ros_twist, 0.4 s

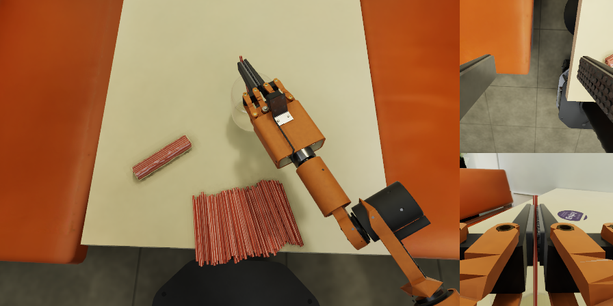R 572 -9 140, 87 48 -10, 48 -88 0, 2. L 458 406 225, 0 3 -100, 2 -100 -3, 73. Camera 229 -11 639, 34 5 -94, 4 -100 -3

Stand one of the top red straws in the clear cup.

right_twist: {linear: {x: -0.015, y: -0.005, z: -0.037}, angular: {x: 0.05, y: -0.06, z: -0.01}}
right_gripper: {position: 0.000}
left_twist: {linear: {x: 0.000, y: 0.000, z: 0.000}, angular: {x: 0.00, y: 0.00, z: 0.00}}
left_gripper: {position: 0.073}
